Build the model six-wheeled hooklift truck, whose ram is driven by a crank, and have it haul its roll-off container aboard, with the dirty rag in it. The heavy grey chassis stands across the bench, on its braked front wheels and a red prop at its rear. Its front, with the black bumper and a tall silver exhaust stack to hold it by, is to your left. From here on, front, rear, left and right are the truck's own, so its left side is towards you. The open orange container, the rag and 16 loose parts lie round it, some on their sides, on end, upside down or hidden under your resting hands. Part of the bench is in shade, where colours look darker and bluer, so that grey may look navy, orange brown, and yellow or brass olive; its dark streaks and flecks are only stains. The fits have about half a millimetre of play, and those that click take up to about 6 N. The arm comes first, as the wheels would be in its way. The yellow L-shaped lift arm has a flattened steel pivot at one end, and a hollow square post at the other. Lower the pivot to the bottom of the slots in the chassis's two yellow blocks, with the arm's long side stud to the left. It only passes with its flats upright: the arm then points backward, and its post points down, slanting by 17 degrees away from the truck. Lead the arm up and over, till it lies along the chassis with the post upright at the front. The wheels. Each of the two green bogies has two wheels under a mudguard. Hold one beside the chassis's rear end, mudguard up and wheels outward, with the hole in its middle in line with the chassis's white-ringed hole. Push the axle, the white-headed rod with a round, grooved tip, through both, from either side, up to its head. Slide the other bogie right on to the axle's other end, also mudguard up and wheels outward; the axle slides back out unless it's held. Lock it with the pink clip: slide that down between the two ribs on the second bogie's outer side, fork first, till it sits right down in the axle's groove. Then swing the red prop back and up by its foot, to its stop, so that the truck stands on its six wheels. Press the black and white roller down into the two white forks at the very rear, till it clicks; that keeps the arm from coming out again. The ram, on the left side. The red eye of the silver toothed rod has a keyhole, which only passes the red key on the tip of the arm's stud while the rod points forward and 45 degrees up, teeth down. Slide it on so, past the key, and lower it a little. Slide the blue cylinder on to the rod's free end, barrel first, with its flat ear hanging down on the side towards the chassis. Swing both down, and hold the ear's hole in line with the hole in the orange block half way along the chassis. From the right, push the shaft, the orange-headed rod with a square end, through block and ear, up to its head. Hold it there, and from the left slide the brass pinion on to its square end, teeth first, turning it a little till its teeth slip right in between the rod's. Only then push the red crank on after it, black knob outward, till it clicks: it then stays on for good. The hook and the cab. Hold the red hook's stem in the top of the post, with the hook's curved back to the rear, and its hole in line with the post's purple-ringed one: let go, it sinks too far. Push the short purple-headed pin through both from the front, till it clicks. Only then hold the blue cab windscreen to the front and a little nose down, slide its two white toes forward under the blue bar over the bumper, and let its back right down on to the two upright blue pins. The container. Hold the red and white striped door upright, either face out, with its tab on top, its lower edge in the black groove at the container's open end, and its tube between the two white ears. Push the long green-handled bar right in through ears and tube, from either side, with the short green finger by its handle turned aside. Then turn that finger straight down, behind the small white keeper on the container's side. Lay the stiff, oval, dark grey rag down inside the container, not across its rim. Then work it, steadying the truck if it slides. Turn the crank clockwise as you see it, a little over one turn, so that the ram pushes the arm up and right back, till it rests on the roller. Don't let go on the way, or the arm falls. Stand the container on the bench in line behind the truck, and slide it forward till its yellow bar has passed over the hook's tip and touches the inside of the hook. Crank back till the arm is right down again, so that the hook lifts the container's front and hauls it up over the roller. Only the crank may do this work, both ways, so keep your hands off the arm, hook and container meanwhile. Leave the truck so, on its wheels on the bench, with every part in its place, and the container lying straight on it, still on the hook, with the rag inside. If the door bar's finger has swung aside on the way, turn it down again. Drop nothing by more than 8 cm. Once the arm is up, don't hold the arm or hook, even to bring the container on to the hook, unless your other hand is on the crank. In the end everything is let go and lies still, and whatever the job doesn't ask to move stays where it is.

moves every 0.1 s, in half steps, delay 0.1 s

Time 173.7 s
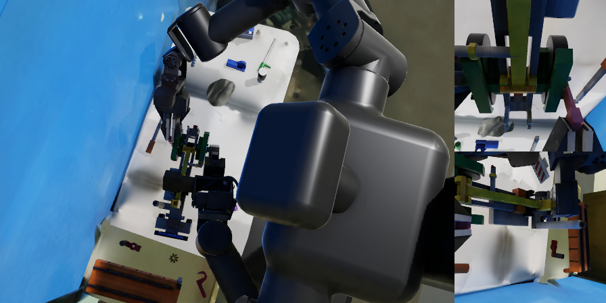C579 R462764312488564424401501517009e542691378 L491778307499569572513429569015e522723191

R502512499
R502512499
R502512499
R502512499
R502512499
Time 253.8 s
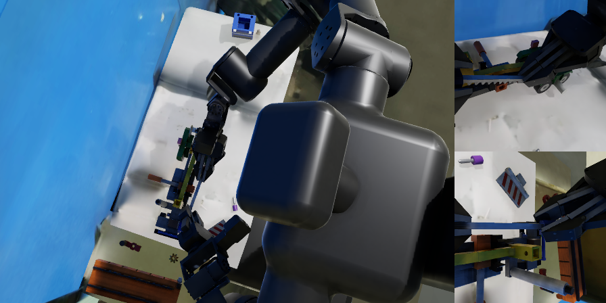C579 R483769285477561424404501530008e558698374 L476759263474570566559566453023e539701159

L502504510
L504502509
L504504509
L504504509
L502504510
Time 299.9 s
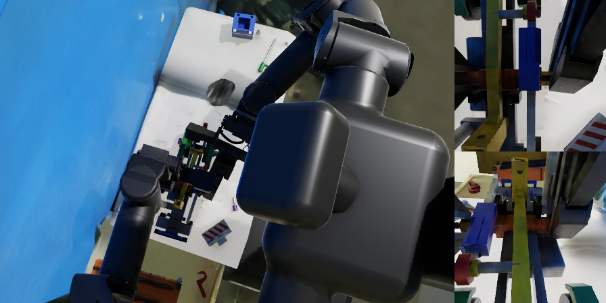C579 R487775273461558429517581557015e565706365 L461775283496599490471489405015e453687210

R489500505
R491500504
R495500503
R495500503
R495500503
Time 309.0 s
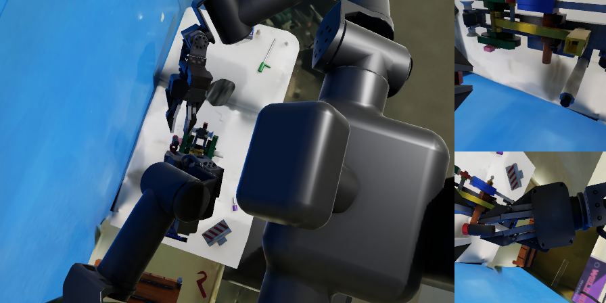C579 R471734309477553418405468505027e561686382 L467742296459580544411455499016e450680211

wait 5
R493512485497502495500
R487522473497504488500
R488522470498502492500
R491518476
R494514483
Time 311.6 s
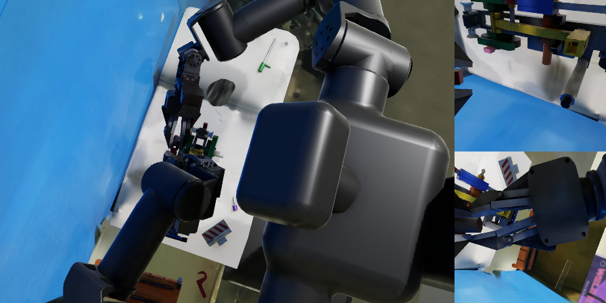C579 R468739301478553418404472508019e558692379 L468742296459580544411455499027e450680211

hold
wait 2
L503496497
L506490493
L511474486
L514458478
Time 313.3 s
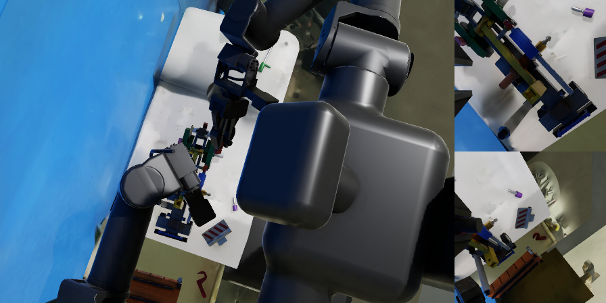C579 R498751299479559422435432466019e570683382 L465749286483598507419490442028e451683208

R520562414511468543490e503582450 L477552493483444477500e505510515
R502564413511468543490 L477550493482444480500
R485560423512470541490 L483550492482448480500
R472550429513472538490 L488546492483452482500
R466540445506484522490 L490538493487460486500
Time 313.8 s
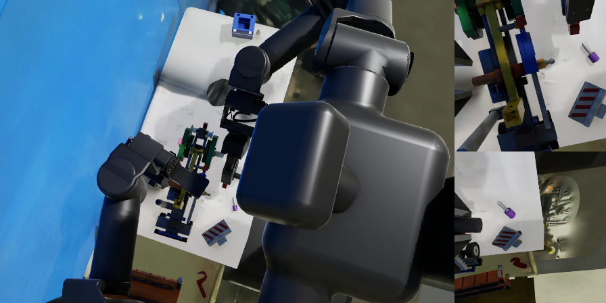C579 R499768280478562425478422442019e568700370 L462762285505599488454491412028e453687211

R468530455499494507490 L494532496489468490500
R474524472 L498520496492478493500e498498510
R481512478 L499514498494484496500e494490507
R490506492 L492506497496492500500
R497500497 L495502498
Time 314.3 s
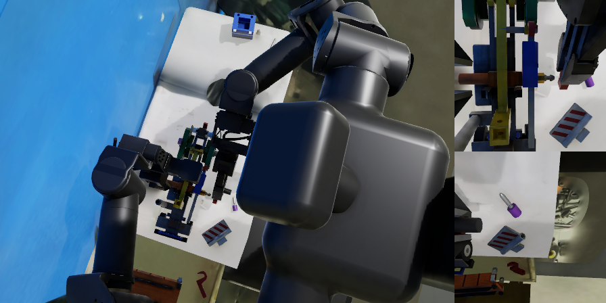C579 R493774273478561424482421442019e562707364 L462767284514598483471488405028e454689213

L495500498
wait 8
L501518497
L502536495499500503500
L506536493
L510526498
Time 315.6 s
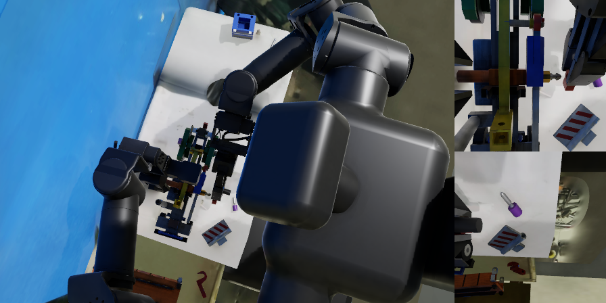C579 R493773273478561424482421442019e562708364 L461772283512598483471487405028e455689214

L506516499
L506512499
L505506502500500500471
L505502502500500500471
L503500503500500500483
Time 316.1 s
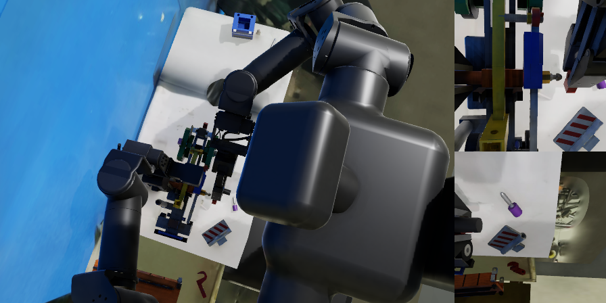C579 R493773273478561424482421442019e562708364 L461774282512598483471487405015e455690214

L503500501500500500485
L503500501500500500485
L503500501500500500485
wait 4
R497502499504500500490
R496502500509500500490
R491498500
R489498501
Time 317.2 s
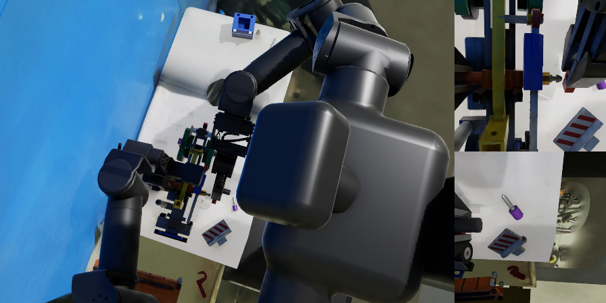C579 R493774273478564426482423439019e561708363 L461774282512598483472487405015e455691214

R488500503
R486502504
R488500503
R490500502
R491502504
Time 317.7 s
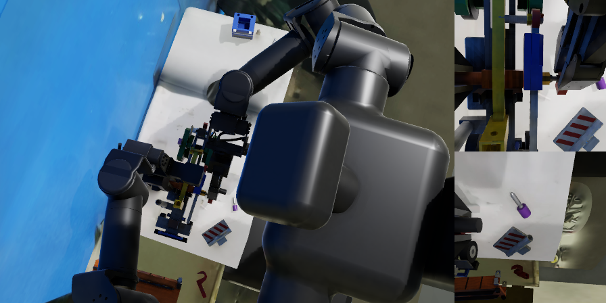C579 R490774273478564426483423439019e559708363 L461774282512598483472487405015e455691214

R489500505
R489500505
R486500504
R486500504
R486500504
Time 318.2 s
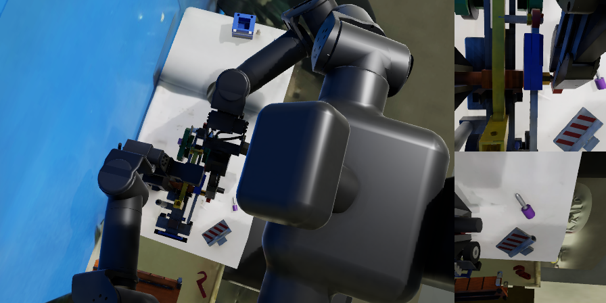C579 R489774274479564426483423439019e558708363 L461774282512598483472487405015e455691214

R488500503
R488500503
R486500504
R486500504
R486500504
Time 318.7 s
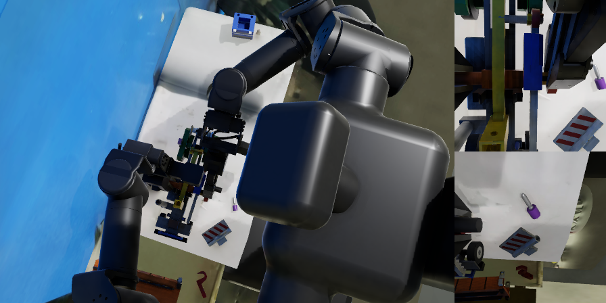C579 R487774274480564426483423439019e557709363 L461774282512598483472487405015e455691214

R488500503
R488500503
R488500503
R488500503
R488500503
R488500503
R488500503
R488500503
R488500503501502502514 L502502499499500498514
R488500503501502502514 L502502499499500498514
R488500503500502500511 L500500500500500500511
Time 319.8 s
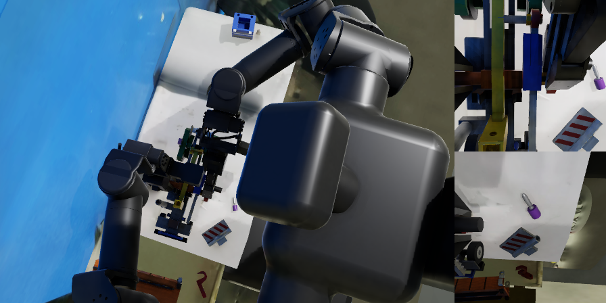C579 R486773275479564426483423439029e556709363 L462775282513598482471487405024e455691214

R496502502 L494498501
R496502502 L494498501
R497502503 L493500499
R497502503 L493500499
R504496505 L491492500
R512492508499498498500 L489486501
R515480522 L488468503
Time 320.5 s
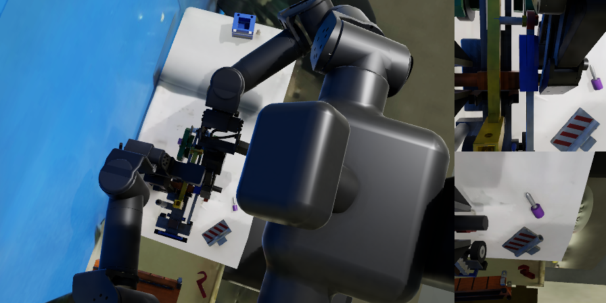C579 R487773275480564425483423439031e557707364 L462774283513598482471487405027e455691214

R514470535 L487454506
R512462550 L499460507497488503496
R517458552 L512472503492478502500
R513460547494508501500 L534472502488468497500
R512462541488516499500 L543466502486458498500e495492503
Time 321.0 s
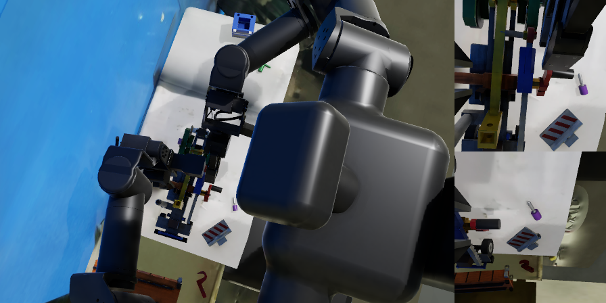C579 R489763286478562424482421441031e562698373 L465765283516596478486480403024e455689212

R521452550480526496500 L547464498495452498500e493488481
R523440560477532497500 L541464490502448504500
R526450556481526498500 L540468482511444506500
R525456544482522499500 L541470483519446507500
R518470529487516501500 L532470479527446510500e518510425
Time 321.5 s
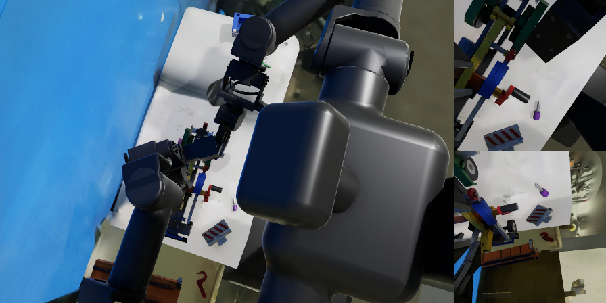C579 R493748300458546422470412464031e574683381 L477756281520598497541489409024e458692200

R517482518493510499500 L528470479534448513500e527514419
R508490507495504498500 L519472469537452514500
R505498502 L520474467539456513500
L511474462543460513500
L509474458548464513500
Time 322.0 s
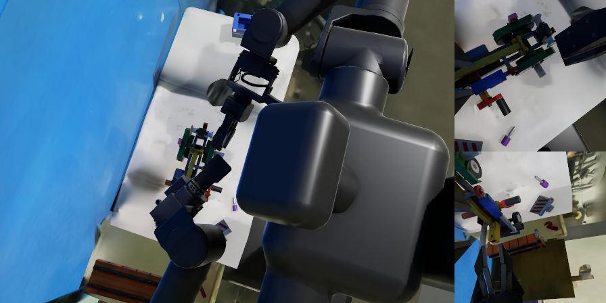C579 R495746302457544421468411467031e577677384 L479749276501593536571525434024e469694178

L502476453543468511500
L504480452536474507500
L496482453533476505500
L494484450530480504500
L487482442528482504500
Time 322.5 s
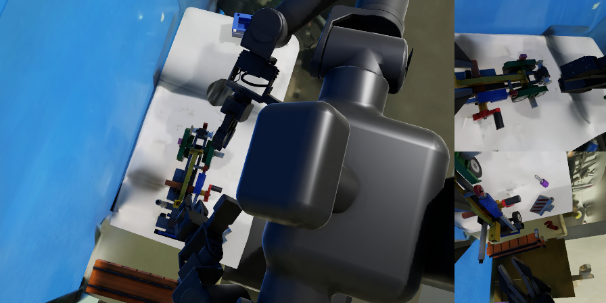C579 R495746302457544421468411468031e577677384 L479741265480570568581551471024e489677150

L485484434527484501500
L482488414520482495500
L482490398513482490500
L487504385492476484500
L493518375475470479500
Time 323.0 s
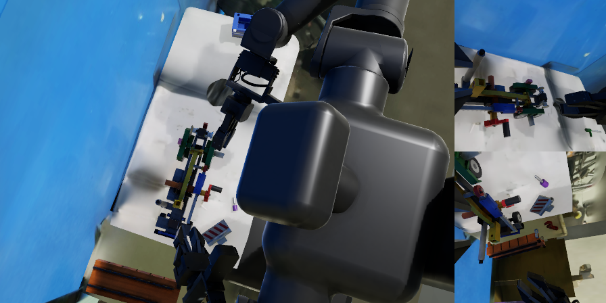C579 R495746302457544421468411468031e577677384 L476738244472563572588547492024e489648141

L504526395463468482500e490420518
L506538409453466484500e489472509
L517544431455468483500
L514546445461468487500
L513552461467468486500
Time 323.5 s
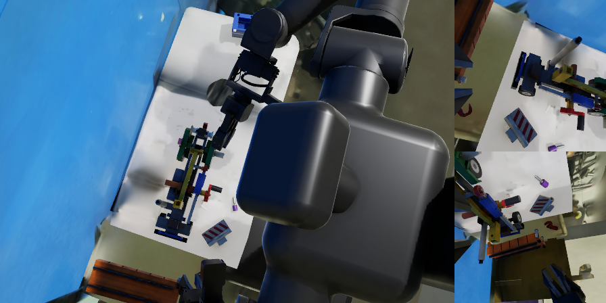C579 R495746302457544421468411468031e577677384 L479750219468590530595531507024e489643143

L509558467470468483500
L502566475475468479500
L499574478480468476500
L496568482485472478500
L499562483488474479500
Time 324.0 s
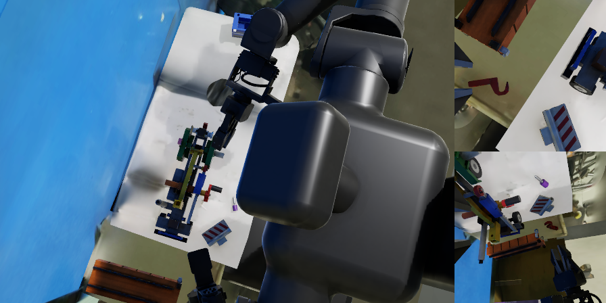C579 R495746302457544421468411468031e577677384 L484767211486599502595513528024e489670144

L495544489491482486500
L494530492494488492500
L494514496497494497500
L493504499
L494500501
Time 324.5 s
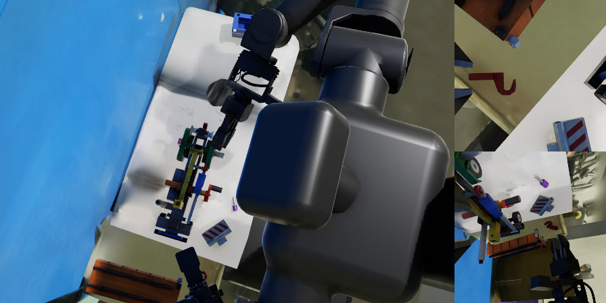C579 R495746302457544421468411468031e577677384 L485774209494600496593507537024e489678147

L493500499
L493500499
L496500500
L496500500
L496500500
L496500500
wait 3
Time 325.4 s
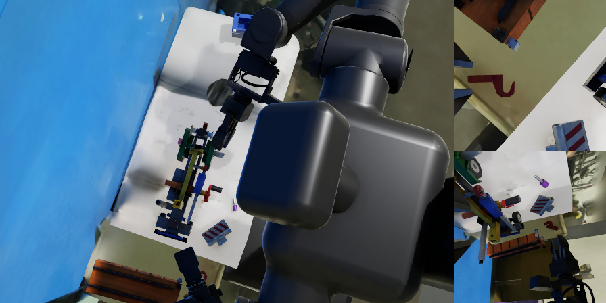C579 R495746302457544421468411468031e577677384 L484774209493600496593508537024e489678147

hold
L498522501
L499542503502498499500
L504542500
L505534497
L504526498
L504520498
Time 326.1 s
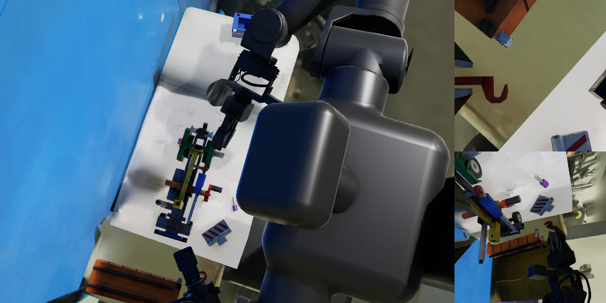C579 R495746302457544421468411468031e577677384 L483782209494600497592507538024e490682149

L504512498
L504508498
L504506500500500500476
L504504500500500500476
L503502501500500500487
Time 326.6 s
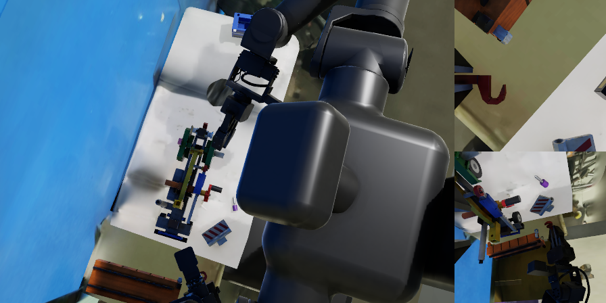C579 R495746302457544421468411468031e577677384 L483784209494600497592507538010e491683149

L502502499500500500491
L502502499500500500491
L502502499500500500491
L502492499
L502482499
L500458500
L497438499
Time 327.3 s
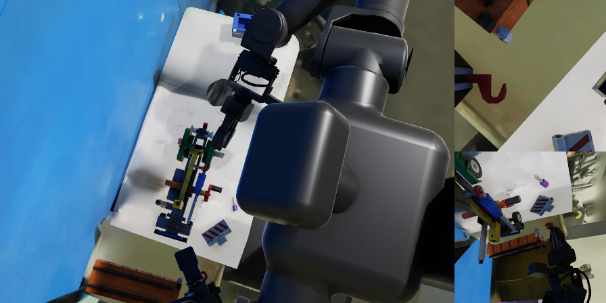C579 R495746302457544421468411468031e577677384 L484780209495600496592506538010e490681148

L493458499
L493488499
hold
hold
R502496499497504499489 L507484501506502508491
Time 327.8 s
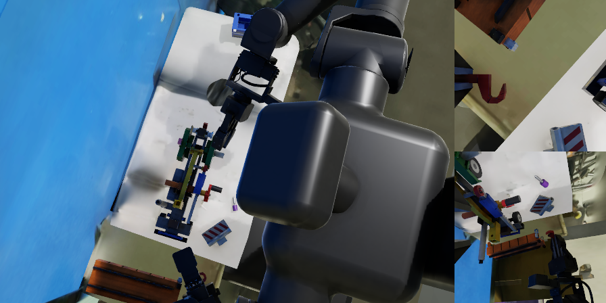C579 R495746302457544421468411468031e577676384 L483775209494600497592507538010e490675146

R505492497493508499489 L514472507513504514491
R512486492490510498492 L534456506520506519491
R515484493489514496500 L542444509525506526491
R516480492487518495500 L554432512529516520490
R518480492487518495500 L558424520534526515491
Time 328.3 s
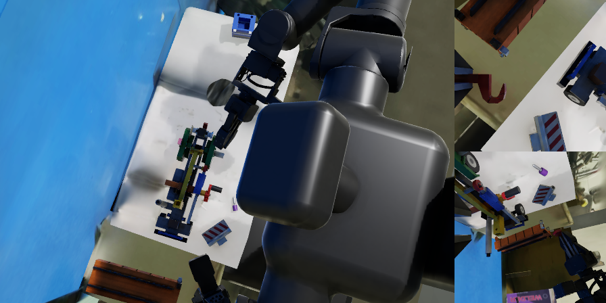C579 R496743302447538424463409480020e579671385 L487762214472594519592520534010e489655143

R519480489486518493500 L551420525535536508491
R517478490485518491500 L549424526531544501491
R517478490485518491500 L534424531531550495491
R516478492487518491500 L527426534530554488491
R516476492486516489500 L509432533526556486491
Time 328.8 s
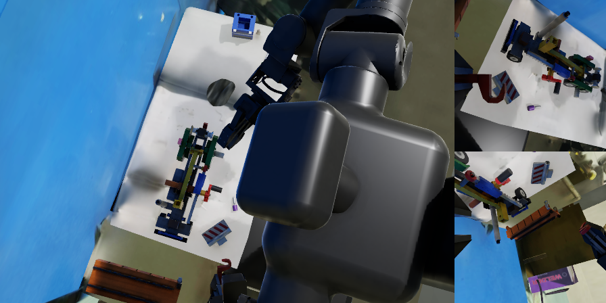C579 R499737301436533431456410499020e579663387 L497741224489580559599514499010e484628147

R514476491484516490500 L501436539525556482491e480446538
R512476492484516490500 L489440547526554479491e480480523
R510474493486516489500 L491444553523554474491
R506474495486514489500 L485450562525548473491
R506474495483514488500 L482454570523542469491
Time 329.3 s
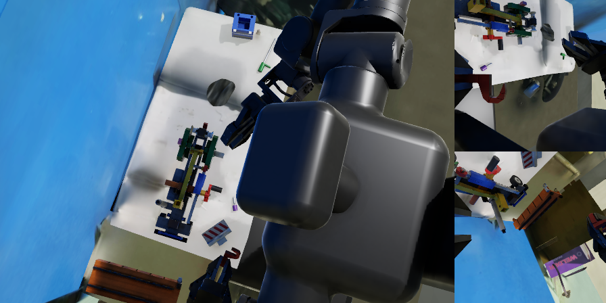C579 R500731300429530437449416518020e576657389 L498725237540561568588495452010e481626151

R501474497483514488500 L482464570521530473491
R497474499483514488500 L480470571518520476491
R492478502485514487500 L485480562513510481491
R487480501485512487500 L481486550513500490491
R491484500491506495500 L494494529507502492491e606686482
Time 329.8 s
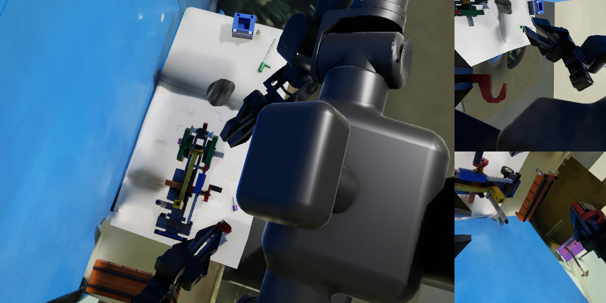C579 R499726301424531443442427537020e574653390 L493718252562542567577486437010e480652146

R486488502489506496500 L494502553509496491491e634740495
R479490503484510490500 L482504585515482489490e652778514
R474494505483512488500 L468518616521460497491e672786524
R474494505483512488500 L461530644527440505491e701800535
R474498505483510488500 L455540646530426517491e737798536
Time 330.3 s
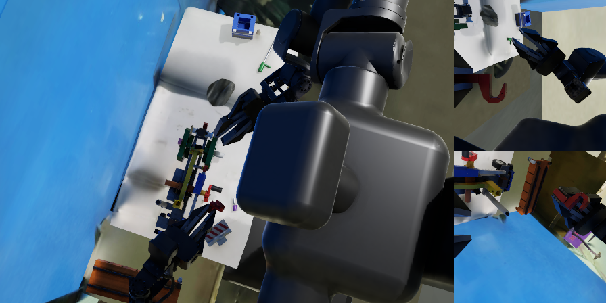C579 R494724303422532446440439552020e575654390 L490720266555536575582491444010e479665150

R474502505483508488500 L452548643530414528490e773794544
R474504505483510488500 L445550629530406537491e803780550
R474504505482510489500 L438552614529400544491e826762561
R475506503482510489500 L420554594527392549491e839732575
R476508505482510489500 L425556566524398548491e833694591
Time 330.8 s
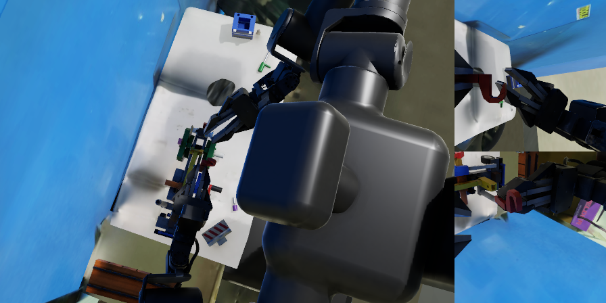C579 R488726304421533448438457566020e577660388 L480730291497527596597525495010e488690156

R475508503482508489500 L451550538519426535491e802648601
R476508505482506489500 L475544527512452525491e769610605
R476508505480506490500 L469536519509466524491e746586598
R476510505480508490500e518540483 L469532514511474519490e733572595
R475512503480508490500e519542480 L472524506509482514491e724558584
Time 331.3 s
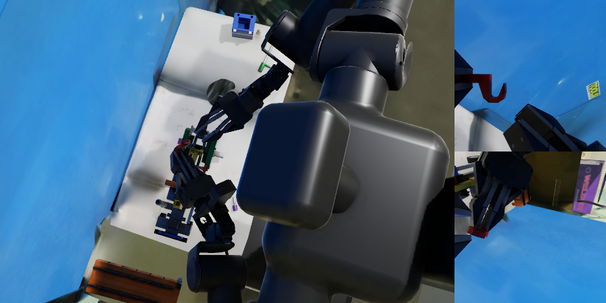C579 R483729305422533447439477576020e580668385 L467740297446505584575548545010e503710168

R479514503479506488500 L485518507504490509490e715548575
R481512502482506489500 L495508503502494504491e709540562
R481508502483506492500 Le708534554
R485508500486504493500 Le707532552
R487508501489502494500 L503498503e707532552
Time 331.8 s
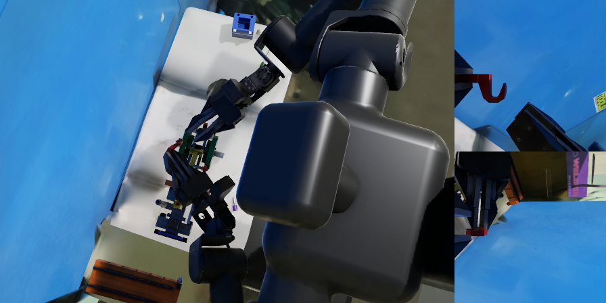C579 R479733305422532446442497581020e583676381 L464742297442502581571551549010e505713172

R489504501492502497500 L503498503e707532552
R491502500493502499500 L503498503e706532550
R497500497 L503500503e706532550
Le706532550
Le706530550
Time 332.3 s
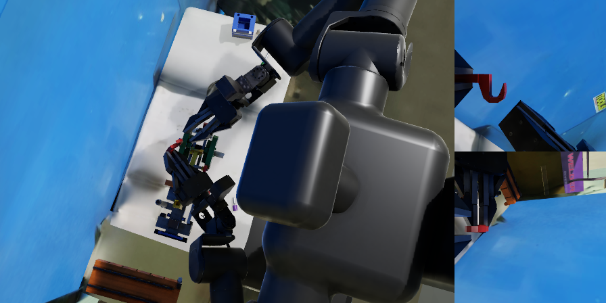C579 R477734306422531445443502582020e583680380 L465742298442502581571550549010e505713172

Le706530550
Le706530550
Le706530550
Le705530549
Le703530549
R491498500499496498500
R482498499497494497500
R473502495
R472508487
R474508481
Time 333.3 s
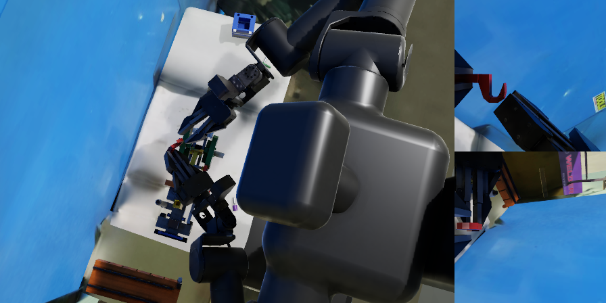C579 R473735304424531443441504580020e582684378 L465742298442502582571550549010e505713172

R474508481
R478506486
R485504491
R491502495
R494502496
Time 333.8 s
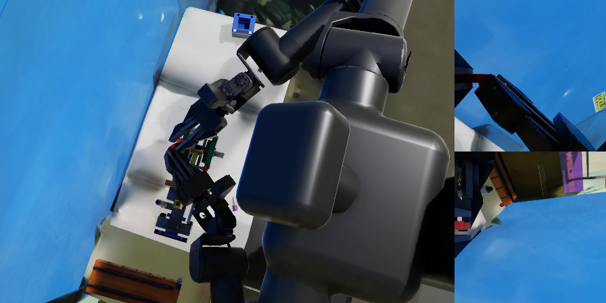C579 R468736300424531443441504580020e580690375 L465742298442502582571550549010e505713172

R497502497500500500480
R499502498500500500480
R500502500500500500491
R502500499500500500493
R502500499500500500493
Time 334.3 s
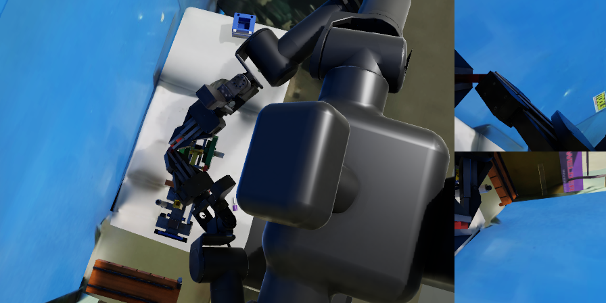C579 R468736300424530443441504581008e580691374 L465742298442502582571550549011e505713172

R502500499500500500493
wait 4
L500498500501500502514
L500498500501500502512
L500500500500500500509
hold
hold
hold
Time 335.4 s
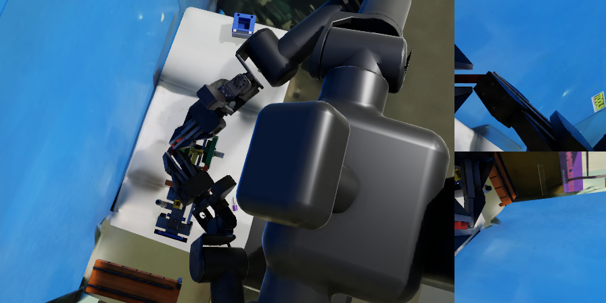C579 R468736300424530443441504581008e580690375 L465742298442501582571550549020e504713172

hold
R496494506
R495488513
R493476528 Le469492499
R492468539 Le461490501
R496474544504496500493
R502482543505492497493
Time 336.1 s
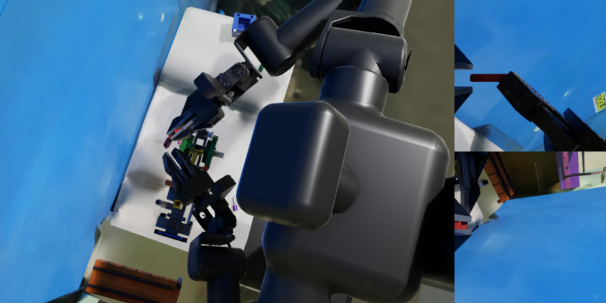C579 R467731307425532442440504580008e579682379 L465742298442502582571550549020e500712172

R517492556509488496493 Le470490501
R530502570511486495493 Le461488502
R543520584514486491493
R551530587516484491493
R557538586516484491493
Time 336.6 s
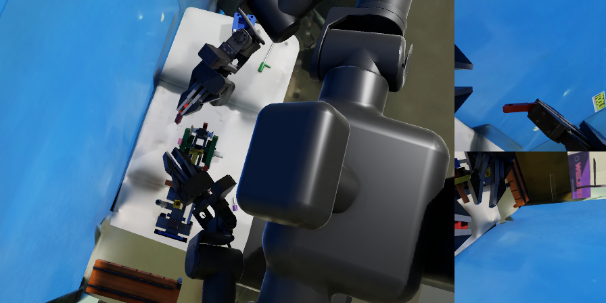C579 R476732324435540435429500571008e576663388 L465742298442502582571550549020e495710173

R559540585516484491493 Le465488505
R557540577515484489493 Le459486506
R552536571513486490493
R542530558510490493493
R534526550509492496493e482480504
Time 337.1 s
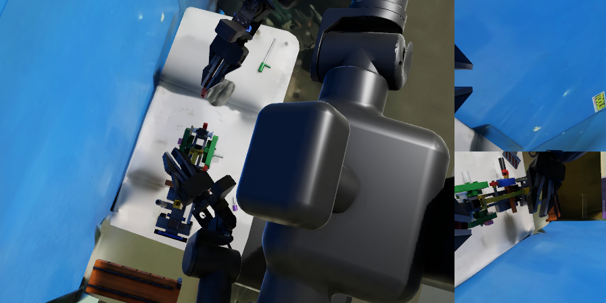C579 R490741343448552433420498560008e570648391 L465742298442502582571550549020e490709174

R524516533507494497493e484486503 Le482492504
R518514525505494496493 Le478492506
R508504512
R497500508
R497498503
